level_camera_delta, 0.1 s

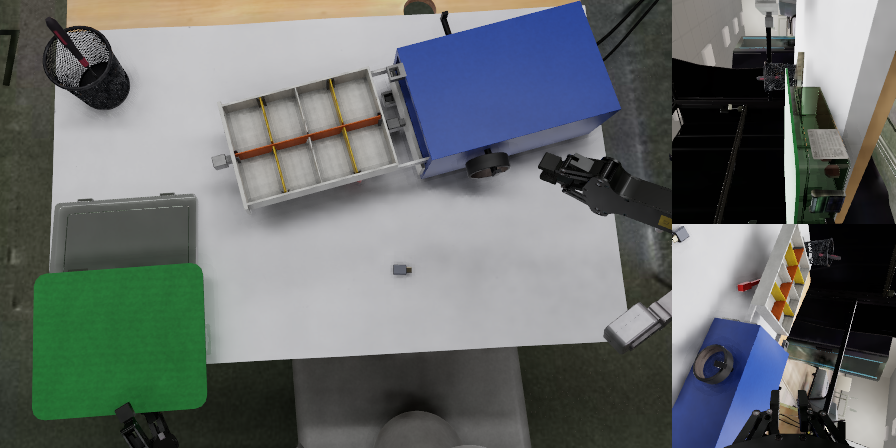R 237 613 166, -77 43 47, -36 -91 22, 17. L -251 771 -107, -52 1 85, 1 100 0, 64. Camera 816, 0 98 17, 100 0 0

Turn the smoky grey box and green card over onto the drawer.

R500500500500500500501 L501500501500500500501
